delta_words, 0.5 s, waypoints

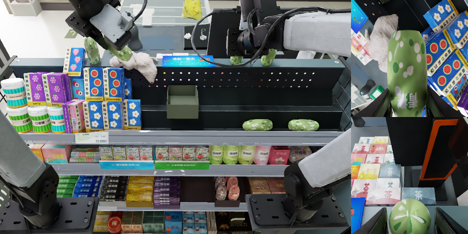R 182 359 626, 1 58 82, 100 0 0, 44. L -155 293 534, 16 92 35, -62 37 -70, 34. Camera 566, 0 72 69, 100 -1 0

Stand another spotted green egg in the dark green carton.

R left 1 up 2 away 4 tipaway 0 close 16 L right 0 tipaway 0 close 6
